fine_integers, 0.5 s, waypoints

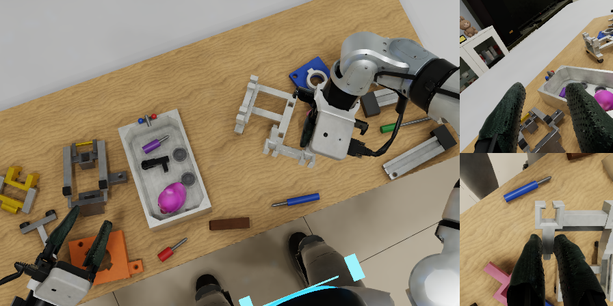R 258 -125 127, -25 40 -88, 61 77 17, 9. L 258 209 189, 72 -69 -10, -64 -62 -45, 35. Camera 85 78 951, 24 -10 -97, -38 -92 0
25835,-12496,12730,-8491,-25925,-4347,943,25791,20918,18929,17892,-12675,19717,3468

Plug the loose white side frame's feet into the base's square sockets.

29195,-3468,16926,-13187,-22713,-7545,0,26087,17279,20335,14168,-18564,20353,3418
